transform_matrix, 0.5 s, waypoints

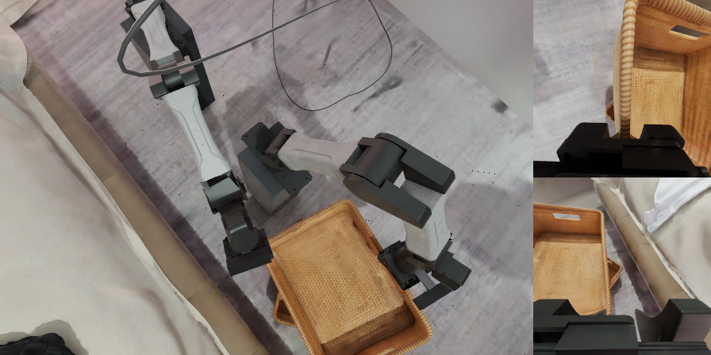R 204 384 359, 27 66 -70, 93 -38 0, 55. L -54 616 343, 18 22 -96, 96 -24 13, 14. Camera 172 411 1252, -15 -17 -97, -75 66 0
right matrix: 0.268 0.925 0.268 0.204 0.649 -0.379 0.660 0.384 0.712 -0.003 -0.702 0.359; gripper: 0.055
left matrix: 0.204 0.962 0.181 -0.054 0.944 -0.242 0.222 0.616 0.257 0.125 -0.958 0.343; gripper: 0.014

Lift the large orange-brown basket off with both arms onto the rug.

right matrix: 0.263 0.929 0.261 0.212 0.636 -0.370 0.677 0.339 0.725 -0.012 -0.688 0.421; gripper: 0.054
left matrix: -0.101 0.986 0.135 -0.072 0.967 0.066 0.246 0.616 0.233 0.155 -0.960 0.332; gripper: 0.000
